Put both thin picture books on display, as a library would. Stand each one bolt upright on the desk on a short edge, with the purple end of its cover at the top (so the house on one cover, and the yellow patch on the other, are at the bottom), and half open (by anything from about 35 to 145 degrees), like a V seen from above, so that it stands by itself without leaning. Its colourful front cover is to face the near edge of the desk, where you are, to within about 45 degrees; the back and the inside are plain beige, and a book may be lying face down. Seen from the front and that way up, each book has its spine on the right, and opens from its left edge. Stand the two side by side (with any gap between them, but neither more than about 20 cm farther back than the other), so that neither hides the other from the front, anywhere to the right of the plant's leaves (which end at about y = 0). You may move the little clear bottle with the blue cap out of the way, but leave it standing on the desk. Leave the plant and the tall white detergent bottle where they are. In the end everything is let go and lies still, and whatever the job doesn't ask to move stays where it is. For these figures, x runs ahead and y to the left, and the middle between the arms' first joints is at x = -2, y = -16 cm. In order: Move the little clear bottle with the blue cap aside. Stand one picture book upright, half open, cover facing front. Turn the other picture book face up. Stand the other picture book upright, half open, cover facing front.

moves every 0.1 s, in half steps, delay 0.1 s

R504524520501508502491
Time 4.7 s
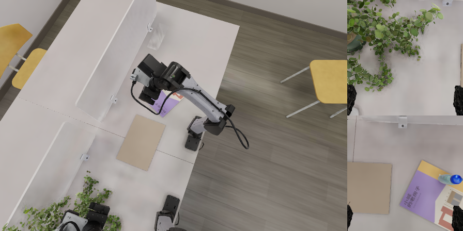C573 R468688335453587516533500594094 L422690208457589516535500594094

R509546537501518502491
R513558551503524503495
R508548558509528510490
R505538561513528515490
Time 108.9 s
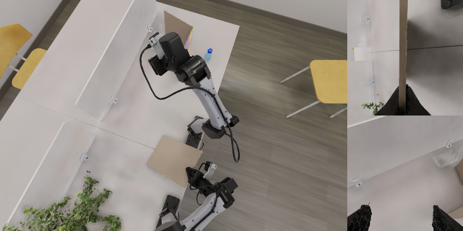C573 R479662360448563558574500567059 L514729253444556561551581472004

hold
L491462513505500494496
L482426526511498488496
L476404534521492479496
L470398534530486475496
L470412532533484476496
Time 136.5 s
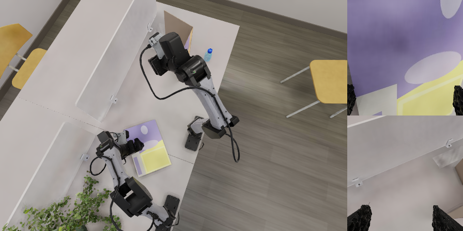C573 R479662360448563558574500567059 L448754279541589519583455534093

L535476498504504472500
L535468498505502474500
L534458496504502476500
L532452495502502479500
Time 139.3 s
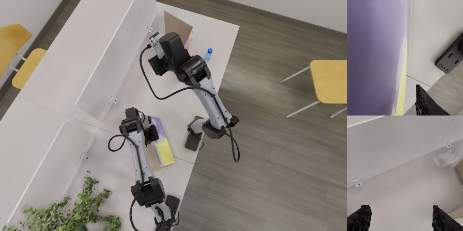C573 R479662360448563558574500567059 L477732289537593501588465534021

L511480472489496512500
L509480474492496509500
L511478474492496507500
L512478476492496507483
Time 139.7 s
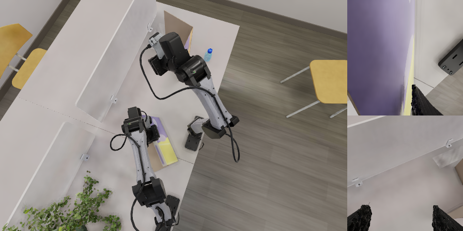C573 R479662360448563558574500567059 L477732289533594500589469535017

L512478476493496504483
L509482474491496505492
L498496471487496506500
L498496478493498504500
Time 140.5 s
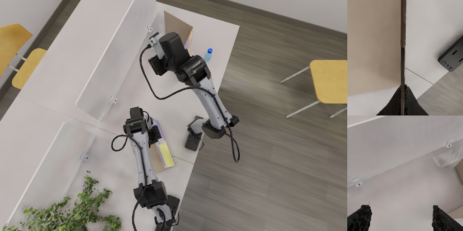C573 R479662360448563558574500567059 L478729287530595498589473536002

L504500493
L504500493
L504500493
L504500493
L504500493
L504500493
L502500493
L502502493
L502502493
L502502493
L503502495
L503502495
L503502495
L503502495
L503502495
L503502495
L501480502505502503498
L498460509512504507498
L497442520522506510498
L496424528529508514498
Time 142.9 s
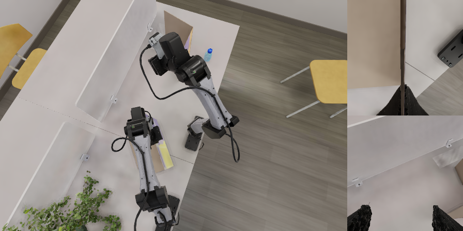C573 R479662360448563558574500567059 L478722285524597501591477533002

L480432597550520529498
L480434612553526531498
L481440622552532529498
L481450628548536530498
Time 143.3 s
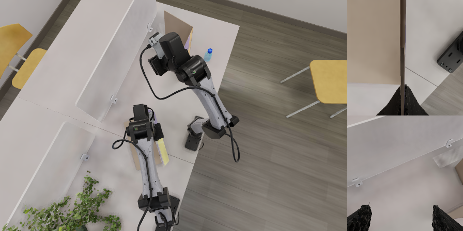C573 R479662360448563558574500567059 L478712290514598512595483525002

L482452632550536529498
L482446632553536531498
L488432632562534526498
L493420642569532524498
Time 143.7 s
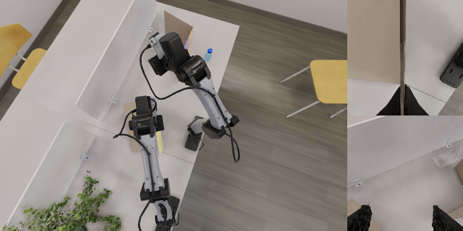C573 R479662360448563558574500567059 L477706302507597524599491511002

L495428635570532517498
L495432641575532514498
L491442634570526511498
L493428635577528507498
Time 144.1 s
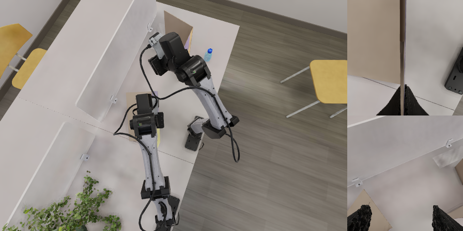C573 R479662360448563558574500567059 L477706306506595530600494501002

L491406627579522508498
L493398621579520508498
L491392613575516507498
L489394607571514507498
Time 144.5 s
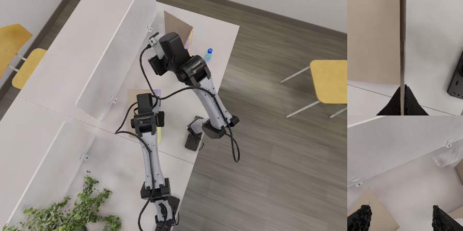C573 R479662360448563558574500567059 L478708310508594533600493495002

L490394615578520504498
L490394615576518505498
L488398610574516506498
L486416596564512506498
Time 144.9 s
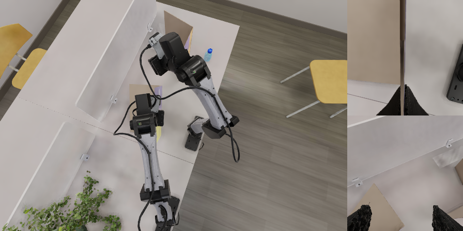C573 R479662360448563558574500567059 L478706312511591539599492491002

L485434584556512507498
L483442578552510508498
L482444576552508506498
L480444575550508506498
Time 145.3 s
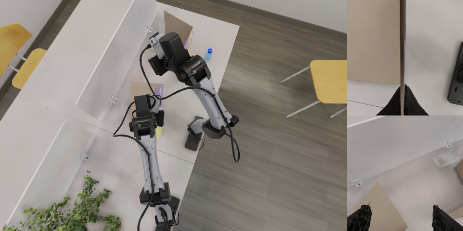C573 R479662360448563558574500567059 L478707312513590542599492487002

L477444571548506507498
L477446571548506507498
L478450569545506506498
L479444573547504505498
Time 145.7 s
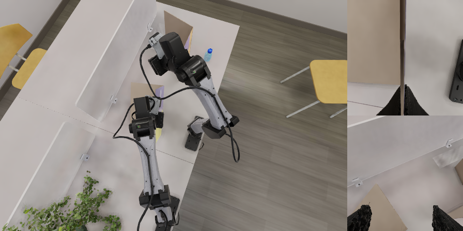C573 R479662360448563558574500567059 L478709311514590541599491485002

L480440576548504507498
L481436578548504507498
L483436578548504507498
L483436578548504507498
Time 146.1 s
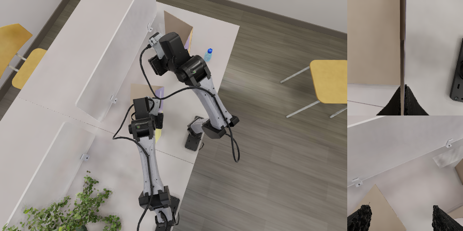C573 R479662360448563558574500567059 L478709311515590541598491485002

L481436578548504507498
L483436578548504507498
L485438577546504508498
L488442574544504508498
L491450569540502507498
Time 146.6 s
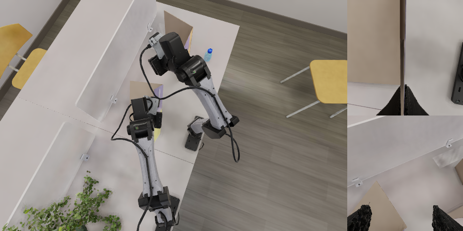C573 R479662360448563558574500567059 L477707312515588545598492484002

L491456563535502506498
L493462554531500506498
L492470546524500504498
L494476537520500503498
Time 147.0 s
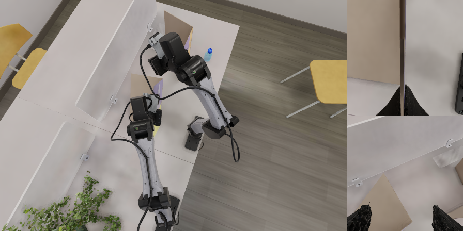C573 R479662360448563558574500567059 L476704316514584552598494483002

L496480528515500502498
L496484524513498502498
L497490518509498502498
L496494509
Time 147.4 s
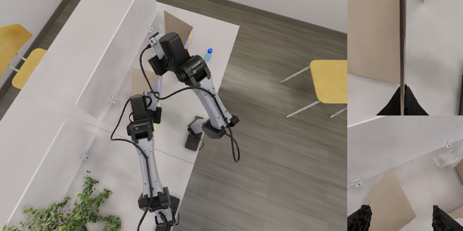C573 R479662360448563558574500567059 L476702320514581557598496482002

hold
hold
L499504498
L499504498
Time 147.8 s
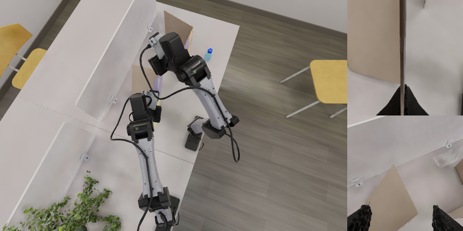C573 R479662360448563558574500567059 L476701321513579559598497482002

L499504498
L499504498
L499504498
L499504498
L499502498
L499504496
L503524518
L507542538500500500498
L508558548
L509572554
L511578551
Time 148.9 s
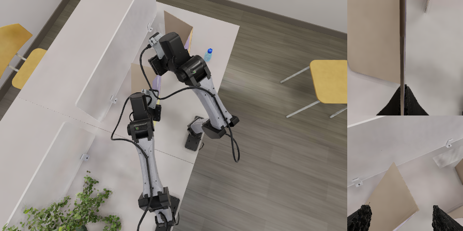C573 R479662360448563558574500567059 L475702323512578561599497483002

L509580545494502500498
L506572536492502500498
L504564528492500500498
L502546537501502502498
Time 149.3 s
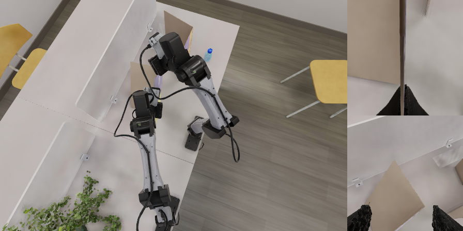C573 R479662360448563558574500567059 L476705327513577562598497483002

L502530549509502502498
L500532521521504500498
L499536490529504498498
L497534455534504496498
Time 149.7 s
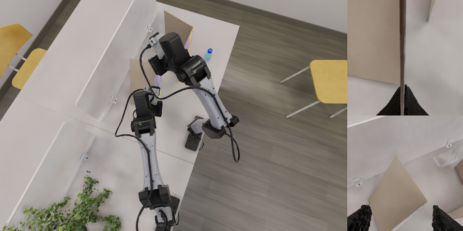C573 R479662360448563558574500567059 L476709330513573567598499483002

L495500445542504494498
L486490452548504492498
L486496458550504492498
L489502462552506493498
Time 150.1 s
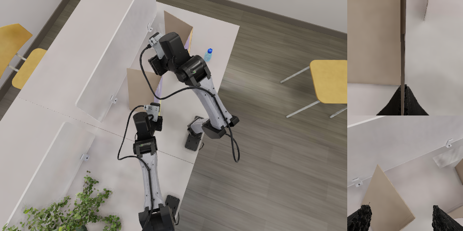C573 R479662360448563558574500567059 L476714317514561578598500482002

L488502460552506493498
L488502460553506495498
L491502461555506497498
L491502461556506498498
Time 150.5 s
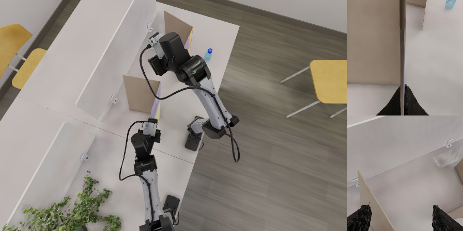C573 R479662360448563558574500567058 L474718307516542589598500482002

L492502459558506500498
L495508468546506499498
L498508480534504501498
L500510492523506500498
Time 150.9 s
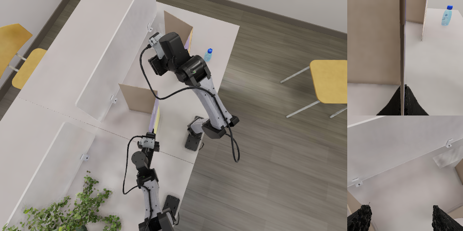C573 R479662360448563558574500567058 L473724299517523596599500483002

L498512494516504499498
L498514494513504501498
L498516494508504500498
L499518496506504500498
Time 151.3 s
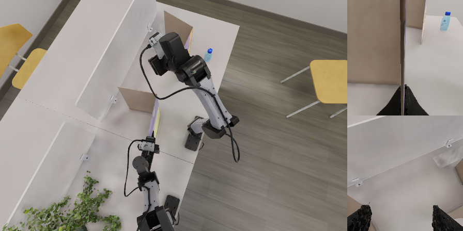C573 R479662360448563558574500567058 L473726297517517597599500483002

L499522496
L498526494502504499498
L498528494
L498528494
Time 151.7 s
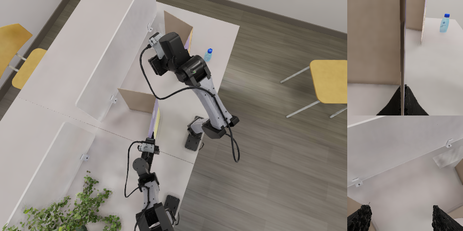C573 R479662360448563558574500567058 L472727296517514597598500483002

L499526496
L499526498
L499524498
L499524498
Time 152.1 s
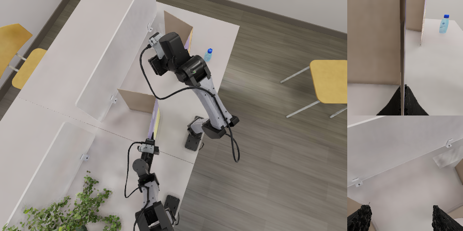C573 R479662360448563558574500567058 L472727296517514598598500482002

L501524498
L501524498
L501522498
L501520498
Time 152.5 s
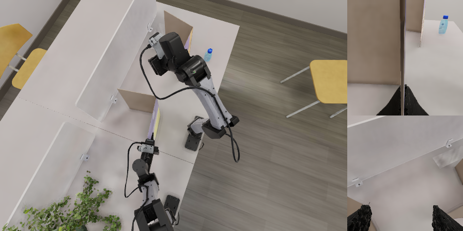C573 R479662360448563558574500567058 L472728296518512598598500482002

L501518498493500498498
L501518498493500498498
L503518497493500498498
L501518498493500498498
L501518498493500498498
L501518498493500498498
L501516498493500498498
L501516498493500498498
L501516498493500498498
L501516498493500498498
L501516498493500498498
L501516498493500498498
L501514498
L501512498
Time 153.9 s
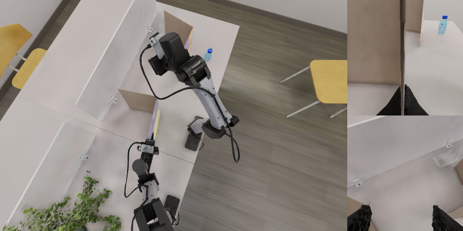C573 R479662360448563558574500567058 L472728296519512598598501481002

L501512498
L501512498
L501512498
L501512498
L499512498
L499512498
L501512498
L499512498
L499512498
L499510498495498497538
L499510498495498497538
L495482489506498500525
L483430486526498509500
L477410465531498512500
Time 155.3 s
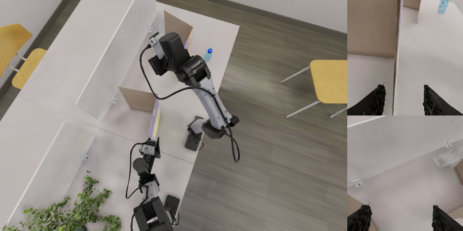C573 R479662360448563558574500567058 L474740292520527594598491482039

L476394446533500513500
L480384437535504515500
L486392431534508515500
L496410451529510514500
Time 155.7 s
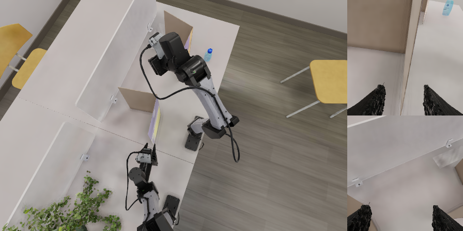C573 R479662360448563558574500567058 L469735281515525596599491487039

L500402450527512513500
L499386446525512514500
L497358447525510516500
L503344460523512514500
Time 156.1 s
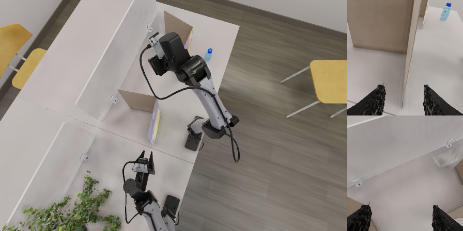C573 R479662360448563558574500567058 L466728271514522596599491487039

L506338477520514513500
L503334482518510513500
L507372488518510511500
L510406493517508514500
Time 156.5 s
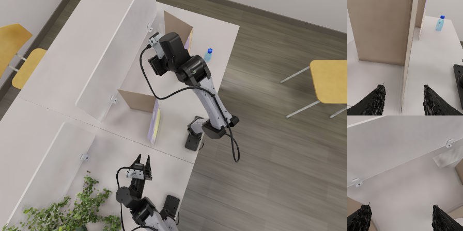C573 R479662360448563558574500567058 L466713267516520597599492485039

L508432498517508514500
L504432501520506519500
L501422504526506524500
L499416504528506525500
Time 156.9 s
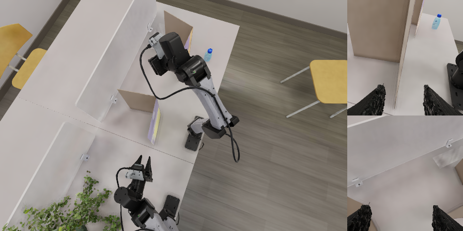C573 R479662360448563558574500567058 L467711265519523595598486484039

L497420505526504526500
L495432506523502522500
L495454506518502518500
L495472506512500513500
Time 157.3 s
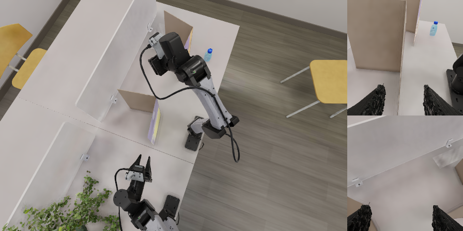C573 R479662360448563558574500567058 L467704265519518596598493481039

L495482504509498508500
L495486504506498507500
L497492503
L496498501
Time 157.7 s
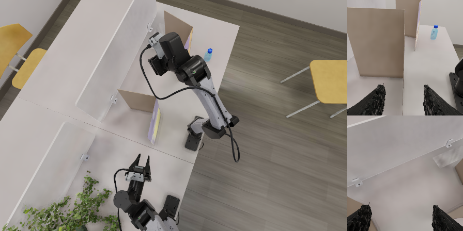C573 R479662360448563558574500567058 L467701266519514597598499481039

hold
hold
L498504501
L498504501
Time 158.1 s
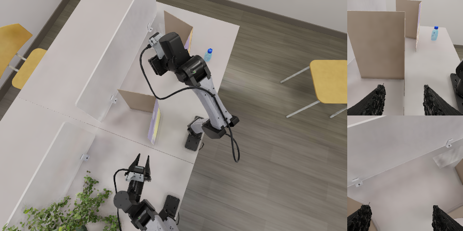C573 R479662360448563558574500567058 L467701266519514597598500481039

L498504501
L498504501
L498504501
L498504501
L498504501
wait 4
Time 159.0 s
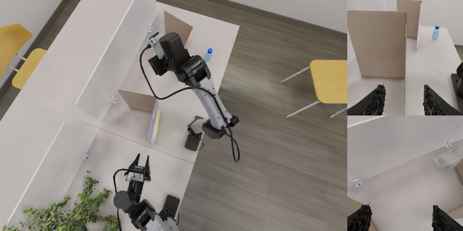C573 R479662360448563558574500567058 L466701266518514597598500482039

hold
hold
hold
hold
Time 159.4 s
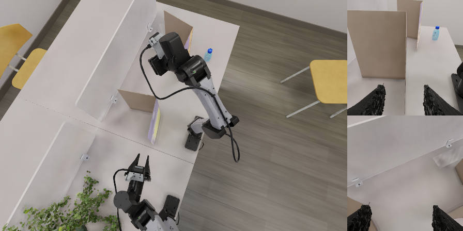C573 R479662360448563558574500567058 L466701266518514597598500482039

hold
hold
hold
hold
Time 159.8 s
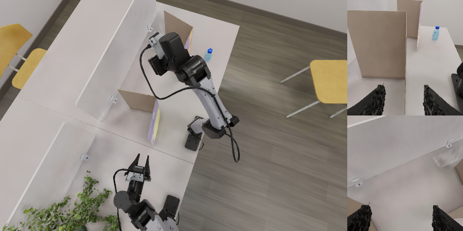C573 R479662360448563558574500567058 L466701266518514597598500482039

done
